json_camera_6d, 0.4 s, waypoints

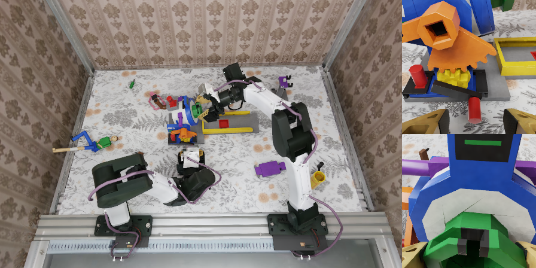R -4 -94 979, -87 35 35, -14 -85 50, 62. L -36 69 968, -2 -72 69, 100 -4 -1, 42. Camera 948, -3 -49 -87
{"right": {"position": [-0.004, -0.094, 0.979], "rotation": [-0.470, -0.385, -0.794, -0.144, -0.854, 0.499], "gripper": 0.062}, "left": {"position": [-0.036, 0.069, 0.968], "rotation": [-0.030, -0.693, -0.720, 0.999, -0.036, -0.007], "gripper": 0.042}}

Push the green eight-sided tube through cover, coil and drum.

{"right": {"position": [-0.015, -0.093, 0.981], "rotation": [-0.507, -0.381, -0.773, -0.135, -0.851, 0.508], "gripper": 0.022}, "left": {"position": [-0.036, 0.069, 0.968], "rotation": [-0.031, -0.693, -0.720, 0.999, -0.037, -0.007], "gripper": 0.042}}
